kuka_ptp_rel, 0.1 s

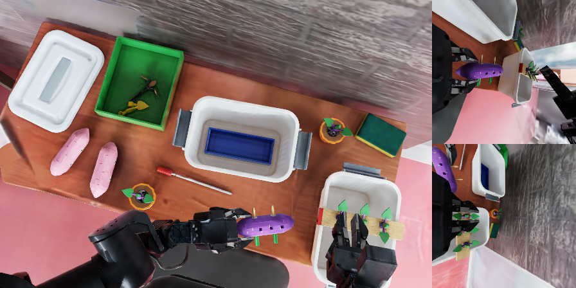R joints 57 -40 2 -149 -37 25 -33, 266 -224 207, 82 7 -57, 9 -100 0, 18. L joints 23 27 -40 -122 -14 31 -29, 201 -40 82, 26 -74 -62, -94 -34 1, 43. Camera 203 27 1049, 17 5 -99, 27 -96 0

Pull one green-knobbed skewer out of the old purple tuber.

R: PTP_REL {A1 1.69, A2 0.00, A3 1.43, A4 0.30, A5 2.21, A6 -4.10, A7 2.28}
R: GRIP(17.9)
L: PTP_REL {A1 -0.30, A2 0.25, A3 0.20, A4 -2.12, A5 -0.47, A6 2.60, A7 -0.79}
L: GRIP(0.0)
